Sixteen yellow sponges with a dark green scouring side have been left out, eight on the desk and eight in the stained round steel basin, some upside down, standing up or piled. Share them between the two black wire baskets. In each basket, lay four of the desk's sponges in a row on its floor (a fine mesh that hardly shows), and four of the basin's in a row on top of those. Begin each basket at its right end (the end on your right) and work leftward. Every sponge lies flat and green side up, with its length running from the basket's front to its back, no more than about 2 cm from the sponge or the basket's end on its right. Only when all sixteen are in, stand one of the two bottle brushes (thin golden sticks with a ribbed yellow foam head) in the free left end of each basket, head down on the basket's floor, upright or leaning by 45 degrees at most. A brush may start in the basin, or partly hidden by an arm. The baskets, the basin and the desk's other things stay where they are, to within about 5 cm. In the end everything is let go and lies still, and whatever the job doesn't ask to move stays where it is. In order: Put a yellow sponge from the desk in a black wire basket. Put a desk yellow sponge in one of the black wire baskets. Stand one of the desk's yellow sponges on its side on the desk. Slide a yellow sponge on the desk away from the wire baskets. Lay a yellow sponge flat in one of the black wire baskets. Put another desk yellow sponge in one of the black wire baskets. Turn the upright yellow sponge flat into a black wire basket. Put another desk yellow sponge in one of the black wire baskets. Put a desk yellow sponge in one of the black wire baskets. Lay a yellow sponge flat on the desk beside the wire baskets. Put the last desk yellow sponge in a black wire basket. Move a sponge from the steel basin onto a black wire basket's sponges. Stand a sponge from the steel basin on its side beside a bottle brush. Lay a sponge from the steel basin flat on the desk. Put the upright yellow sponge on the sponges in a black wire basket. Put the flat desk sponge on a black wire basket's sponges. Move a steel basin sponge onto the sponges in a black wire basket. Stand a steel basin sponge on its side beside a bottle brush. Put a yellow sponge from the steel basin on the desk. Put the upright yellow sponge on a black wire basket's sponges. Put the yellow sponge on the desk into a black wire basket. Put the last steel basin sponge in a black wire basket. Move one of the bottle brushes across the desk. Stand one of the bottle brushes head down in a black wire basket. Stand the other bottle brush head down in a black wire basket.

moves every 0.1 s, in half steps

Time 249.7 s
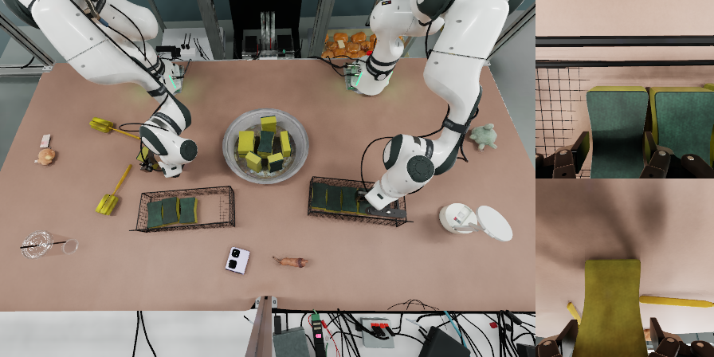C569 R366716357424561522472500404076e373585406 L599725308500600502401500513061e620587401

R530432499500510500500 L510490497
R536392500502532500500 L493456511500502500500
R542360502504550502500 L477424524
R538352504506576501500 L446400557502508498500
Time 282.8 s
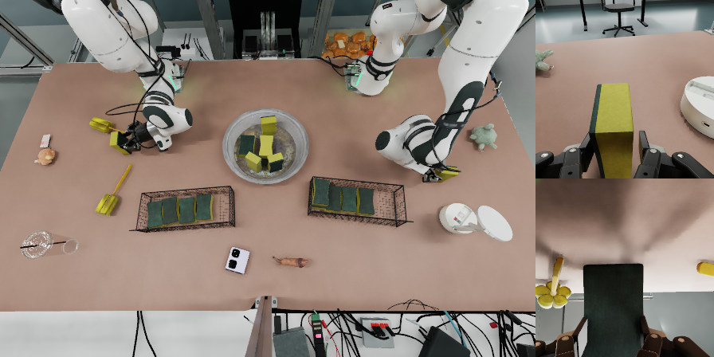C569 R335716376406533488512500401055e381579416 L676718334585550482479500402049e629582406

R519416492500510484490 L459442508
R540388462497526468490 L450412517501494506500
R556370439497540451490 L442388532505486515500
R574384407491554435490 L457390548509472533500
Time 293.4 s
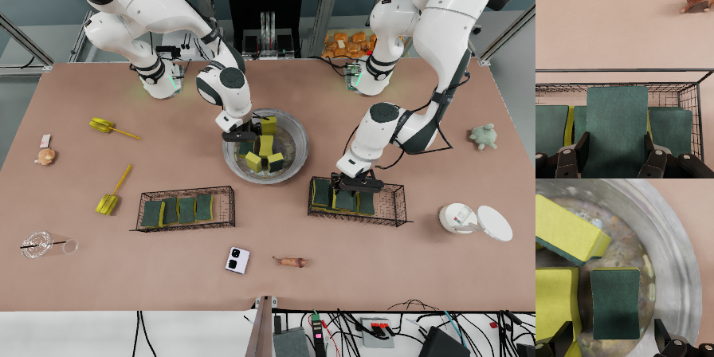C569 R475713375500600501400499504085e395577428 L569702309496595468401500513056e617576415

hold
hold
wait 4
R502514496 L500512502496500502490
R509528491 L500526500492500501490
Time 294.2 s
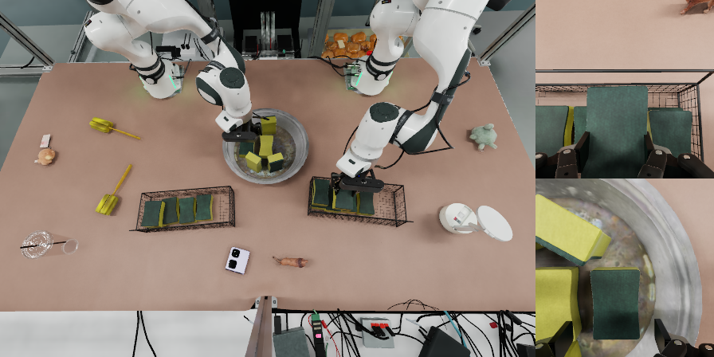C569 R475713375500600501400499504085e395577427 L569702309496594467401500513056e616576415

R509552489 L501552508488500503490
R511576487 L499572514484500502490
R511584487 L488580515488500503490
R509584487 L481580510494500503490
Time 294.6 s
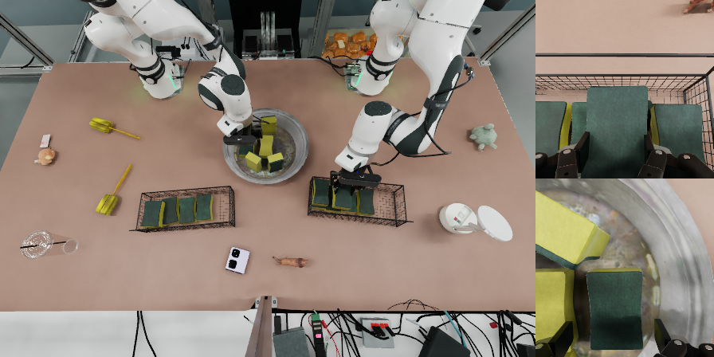C569 R475720375500600502400500505085e398580425 L570710312495591459401500513056e613577414

R507566487 L480562500
R507548487 L485546490
R507528489494498501460 L493528485
R505516490494498501460 L496516481
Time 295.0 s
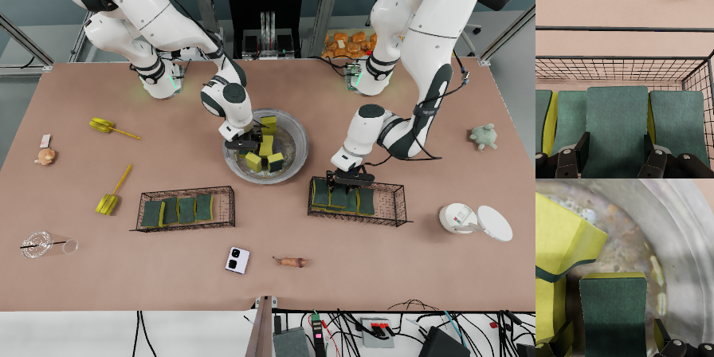C569 R475726374501600503400500505076e400583422 L569715314494591459401499513056e610579412

R503510492494498501460 L498512480498500498517
R501508494496498502460 L496510481498500498517
R501508494496498502460 L500510482498500498517
R500508496496498502460 L504510482498500498511
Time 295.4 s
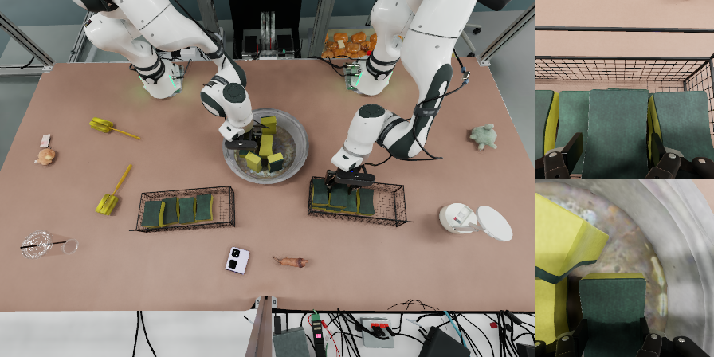C569 R476726374501600502400501506055e400583422 L569715314494591459401499512073e610579412

R496498498496498502460 L505498488
R492486501 L507486493
R492454501 L495456508
R490424503 L486426523496500498500
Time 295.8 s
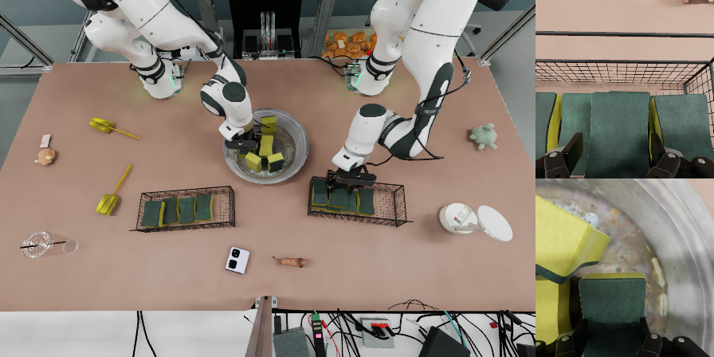C569 R476724374501600502400501506055e399582423 L569713313494590458401499513073e610578414

R487390507 L462408558492498499500
R487366511 L446402595490494497500
R486362515 L424426629488490497516
R487368513 L414448648486488497516
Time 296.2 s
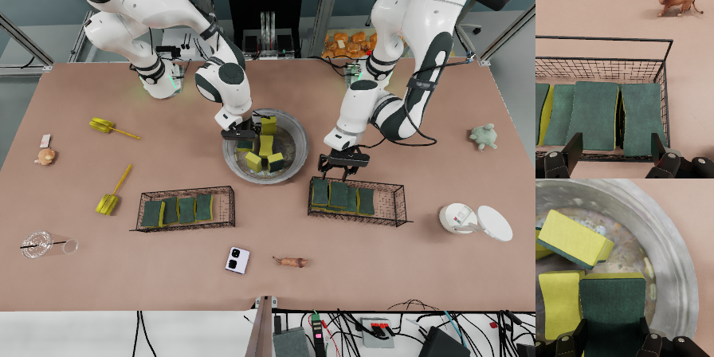C569 R476705373500600500400500507055e393575430 L559701326493588453401498511080e611571425

R483400506 L406476649482486496515
R480432500 L403494639482486496500
R467472470502492500490 L404502635480486496500
R453500445504492500490 L402504633480488496500
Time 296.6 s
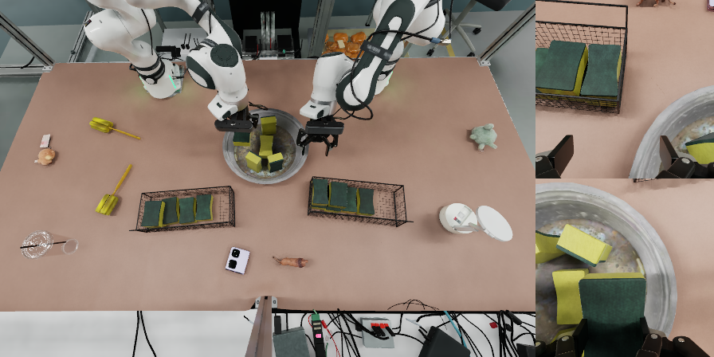C569 R473694372500600499400500507055e388571435 L542701350496584446400499504088e608568436

R423516412504490500490 L402502635478488498500
R397522389504490500490 L402498637476488498500
R380526375504490500490 L400494636476488498500
R375528370504490500490 L398494636476488496500
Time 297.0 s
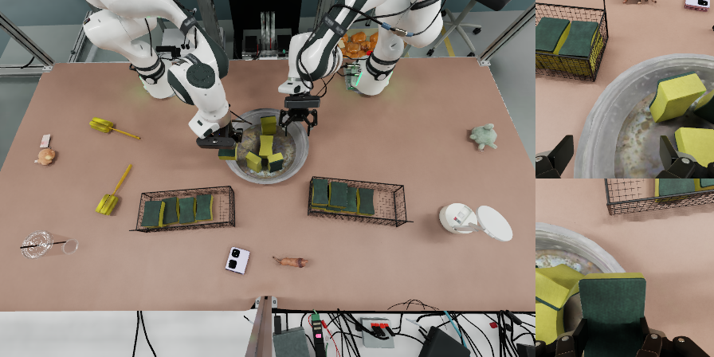C569 R457695355500600499400500504055e385571432 L527702372499577436400499499088e603567442

R379528371504490500490 L395500638480486496500
R385528370502488498490 L391510640482484496500
R387528368502488498490 L385520639484484494500
R387530366502488498490 L381530639486484495500
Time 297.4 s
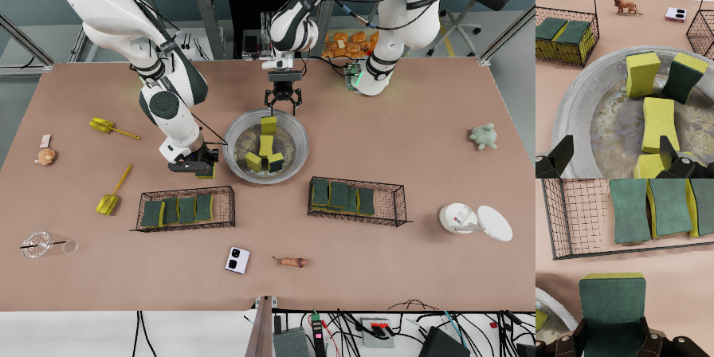C569 R436697336499600499400499501055e381573425 L513699394501568427400497495088e596569448

R387530364502490498490 L393536626491484493500
R388530362504490498490 L404540611493484491500
R389530364504488498490 L430538579497486492500
R389530366504488498490 L450534557501486492500
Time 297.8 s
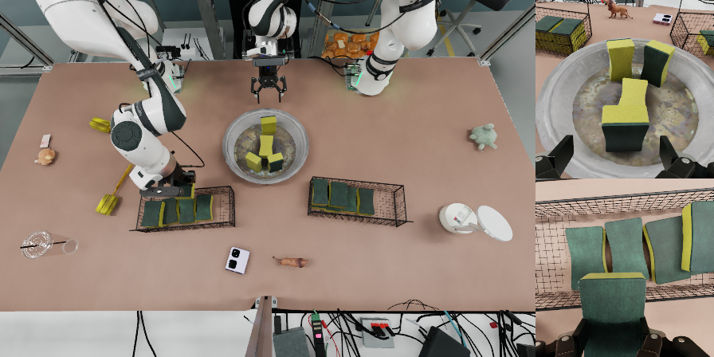C569 R417700317500600498400500498055e378578416 L500700409504563422400497493088e584575450

R404528382504488498490 L472528533503488492500
R418528397504490500490 L488522521505488492500
R445524426504492500490 L498518516507490493500
R467520448504492500490 L500518516507492493500
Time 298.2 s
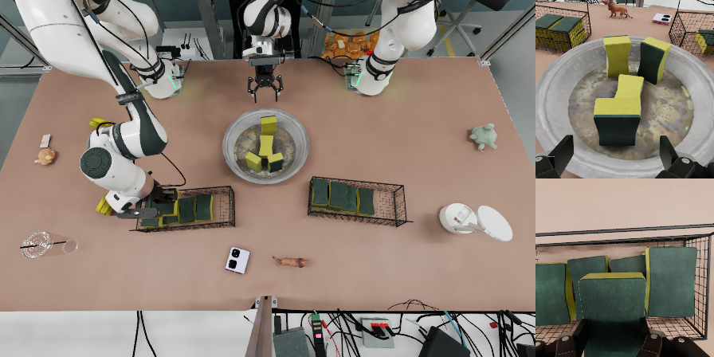C569 R403702303500600499400500496055e376583408 L498701411505562422400497491088e580577451

R487516471504492498490 L502518516507492493500
R498512484504492498490 L502518516507492493500
R501510490504494498490 L502518516507492493500
R501510494502494500490 L499516514505494492500
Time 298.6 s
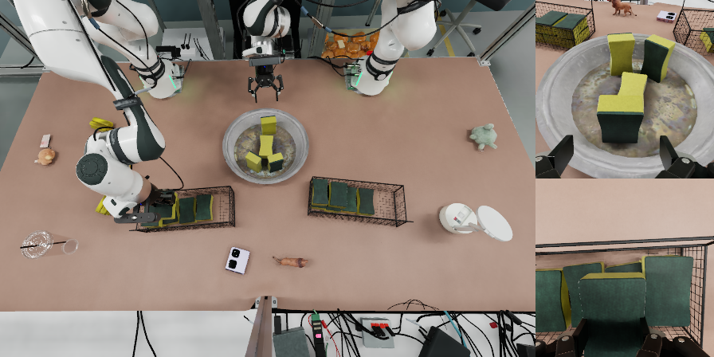C569 R402702301500600499400500495055e375585406 L498702412507563423401497488088e580578451

R501510494502494500490 L497514510503498492500
R500512496502494500490 L495510506
R500510496 L498506502
R500508496
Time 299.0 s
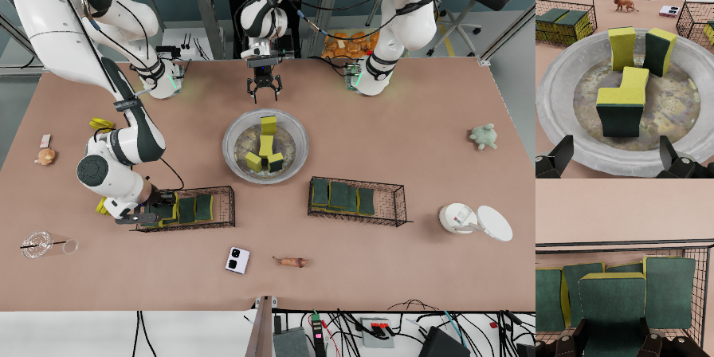C569 R402703301500600500400500493055e376586406 L498704413510564424401500488088e577580450

R500504496 L502496498
L502494498
L502494498
L502494498
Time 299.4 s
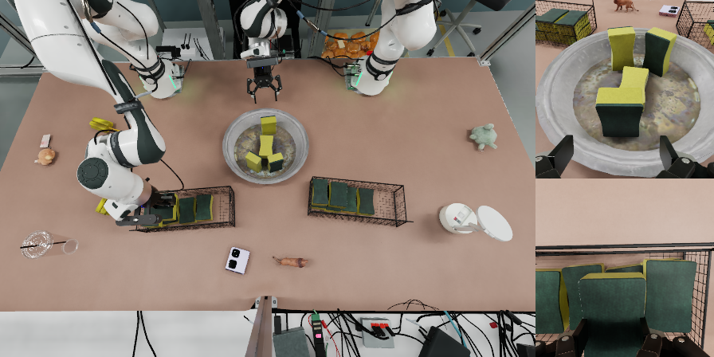C569 R402704300500600500400500493055e376586405 L497704413510564424401501488088e577580450

L502494498
L502494498
L502494498
L502494500
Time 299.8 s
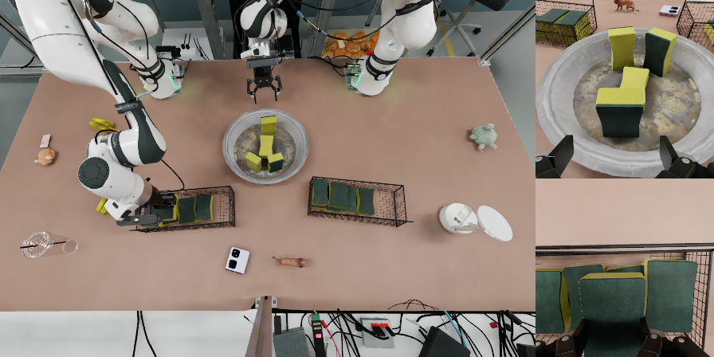C569 R403704300500600500400500493055e376586405 L498704413510564424401501488088e577580450

L502494500
L502494500
L502496500
L504496500
L504500500
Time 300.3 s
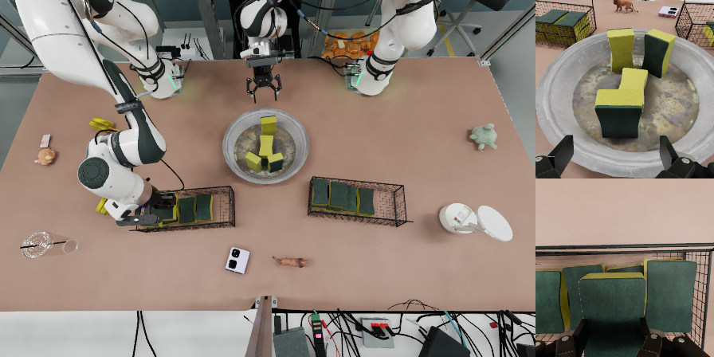C569 R402704300500600500400500493055e376586405 L497704413510564424401500488088e578580450

L506500501
L506502501
L506502501
L504502500
hold
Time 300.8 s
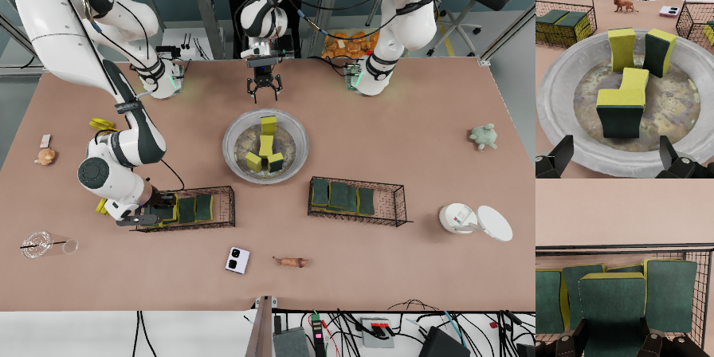C569 R402704300500600500400500493055e376586405 L498704413510564424401501488088e578579450

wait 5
R500520500502500500490 L498512484498500502500
R502540496 L495522467494500501500
R500562496504500500490 L498540441488502501500
R499578494 L496558419482504500500
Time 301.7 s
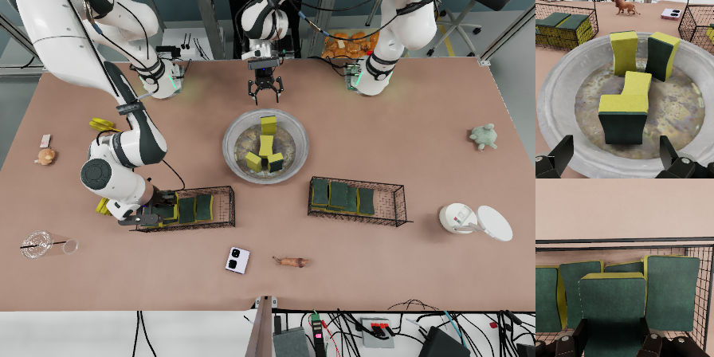C569 R402707301499600502400499493055e376587404 L499704409511562422401501488088e577580449

R497574490502500498490 L494568417484504500500
R494564483 L492574425488504501500
R494542481 L486562444494504503500
R494524481 L480546460496504504500
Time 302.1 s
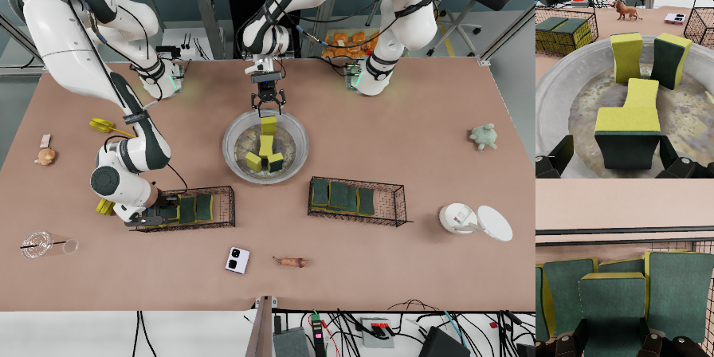C569 R401714302499600504400499493055e377590401 L502712399512559420401502487088e574583446

R498514482 L476528475496504504460
R500510484 L474518483495504506460
R500510484496498498516 L473514489495504506460
R499510486496498498516 L473514489495504506460
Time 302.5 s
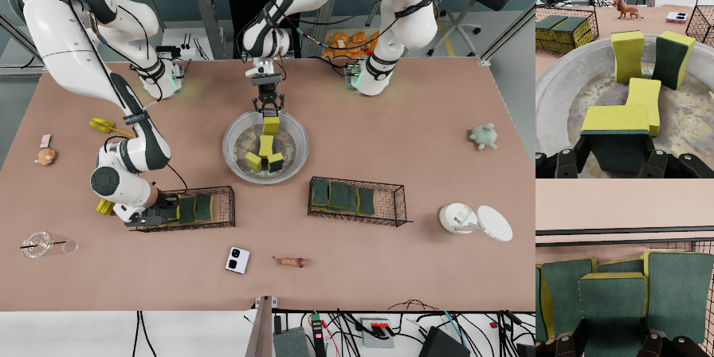C569 R401714302499600504400499494057e377590401 L503713398512559420401502487058e574584445

R503510486496498498516 L475514489495504506460
R509508487496498498511 L475512489495504506460
R509498493 L479502492496504504460
R506486497 L484492494496504504490
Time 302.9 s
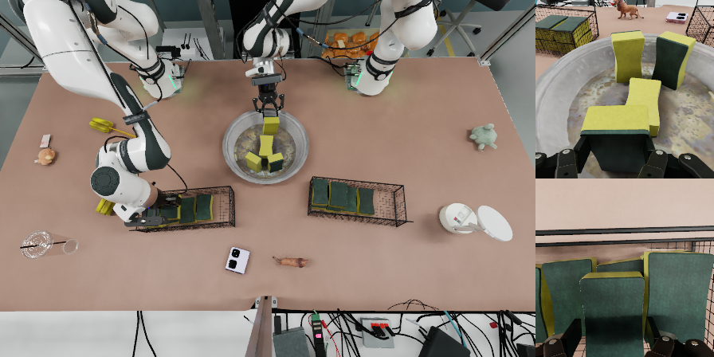C569 R401714302499600504400499494070e377590402 L503713398512559420401502487057e574583445

R521456510494498497500 L491460487500506504490
R536428524492500497500 L500430478502506504490
R569414553488500499500 L527398453514508505490
R595410578484504498500 L557376432526508505490
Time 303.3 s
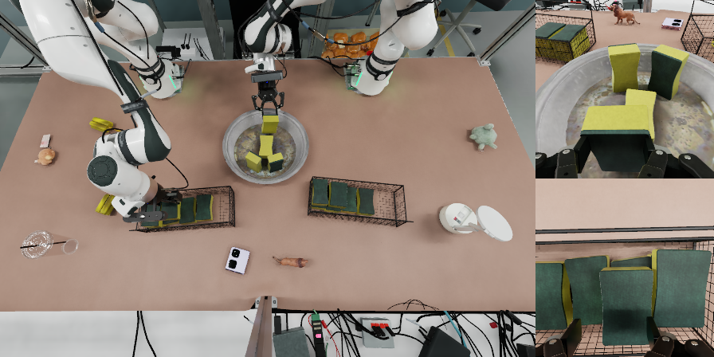C569 R407705305500600500400500493070e377585407 L502705395509561421401501489057e581579446

R620428603480504500506 L594380405540508506490
R629446614476504500506 L620390386548510507490
R631468618474504501506 L633420377552510507490
R625480615472504503500 L635450377554510506490
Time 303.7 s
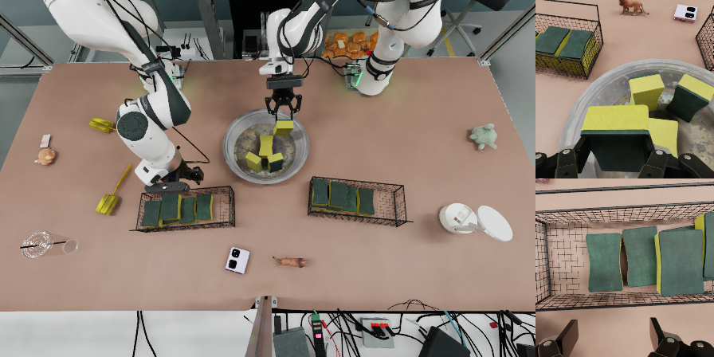C569 R428696321501600491400501496076e380575421 L518689377505578438400501493057e604567446

R625490609472504503500 L624478386552510505490
R626496605472504501500 L608496390550512505490
R633506598472504499500 L594510391548512505490
R639516591470504499500 L584516386546512503490
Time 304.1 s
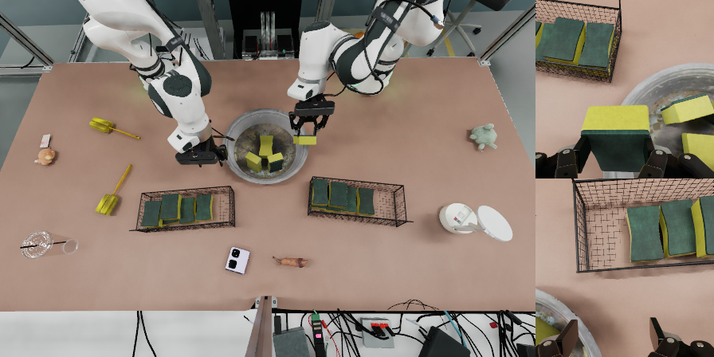C569 R448696338500598479400499500076e384571430 L538688360501593463400501498057e615564446

R643526591472504499500 L585518382546510503490
R645534593472502499500 L582518372546510501490
R649544596474502497500 L585526358549512497490
R651556594474502497500 L590536348551512495490
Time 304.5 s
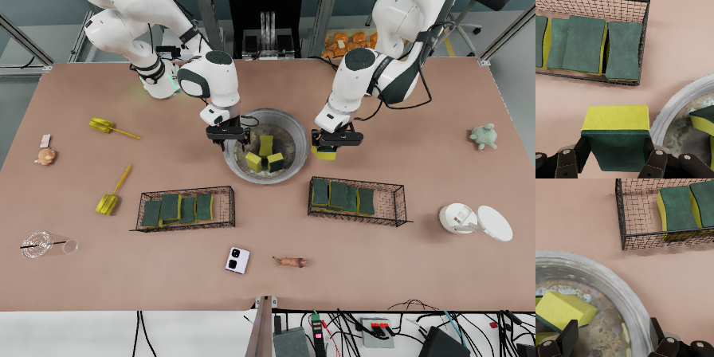C569 R468699355498594466400498503076e390572434 L555688345498599487400498503057e615565439

R651568592474502497500 L591546338553512493490
R654576584474502497500 L594554333555512494490
R640572567478502500500 L594560333555512492490
R627566551480502500500 L591564334555512492490
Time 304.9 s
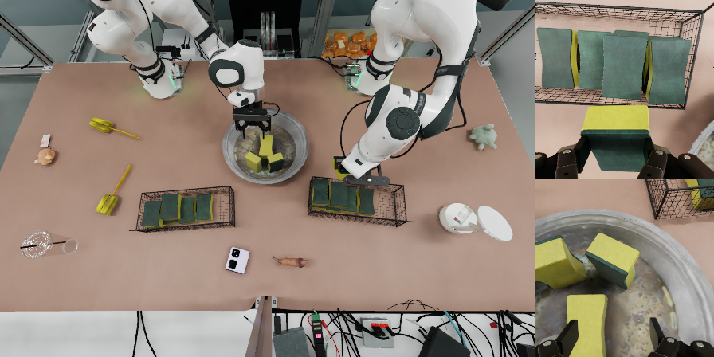C569 R486708372498590456400500505076e401577435 L574691327500599514400499508057e611574420

R596550528484500500500 L578562351549510493490
R571536511486500501500 L566558370545510493490
R543520496490498501500 L542550400533508493490
R528510487490498499500 L524540424523508494490
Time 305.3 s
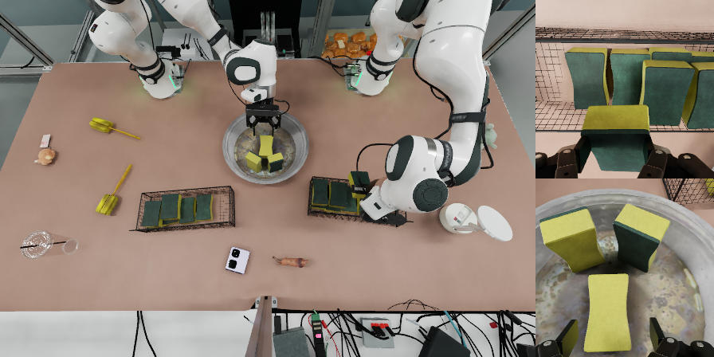C569 R494713378496588453400499506076e408581436 L586696311503594535401499511057e608591399

R520506484492498499500 L503530450513506495490
R518504484492498499500 L493520469508504497490
R519506488494498499500 L490514481504504498490
R519506490494498499500 L491512487
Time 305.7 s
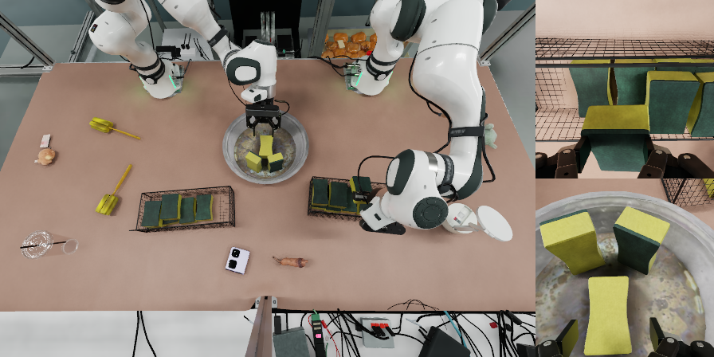C569 R494713377496588452400499506076e408581435 L587698308504593538401499512057e608599394

R519506490494498499500 L495516489
R519508492 L495518491
R515508493 L495518489
R510508497 L495514487
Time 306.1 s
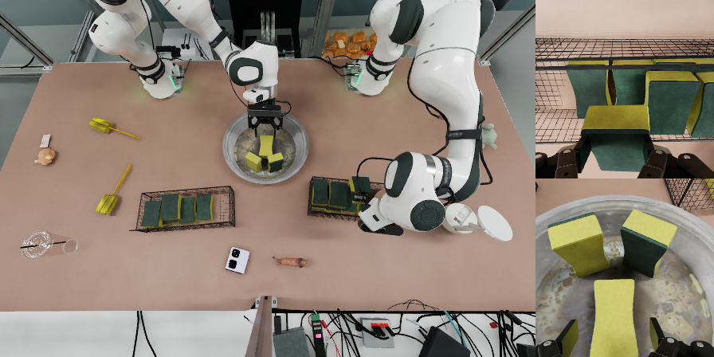C569 R496713376497587450400499505076e410582435 L586699308504592539401499513057e607600393

R504504498 L497506488
L501498492
L502492496
R496496500 L502492500
